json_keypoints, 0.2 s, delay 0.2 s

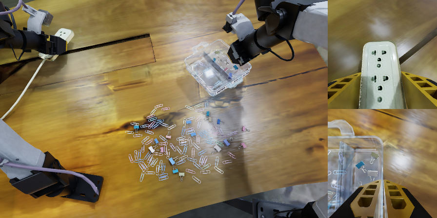R 447 -133 76, 30 29 -91, 66 -75 -2, 2. L 463 496 57, 62 -20 -76, -26 -96 4, 62. Camera 48 -1 563, 36 12 -92, 15 -99 -7
{"right": {"points": [410.6, -167.9, 185.3, 439.7, -124.9, 76.6, 454.2, -141.2, 76.2]}, "left": {"points": [388.7, 519.5, 147.8, 452.8, 456.1, 58.6, 474.1, 535.1, 55.3]}}

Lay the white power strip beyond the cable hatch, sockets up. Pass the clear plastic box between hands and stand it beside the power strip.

{"right": {"points": [392.6, -120.2, 210.8, 414.2, -65.1, 105.9, 431.0, -75.9, 105.6]}, "left": {"points": [408.3, 577.8, 159.5, 487.5, 558.6, 69.1, 486.4, 599.5, 68.7]}}
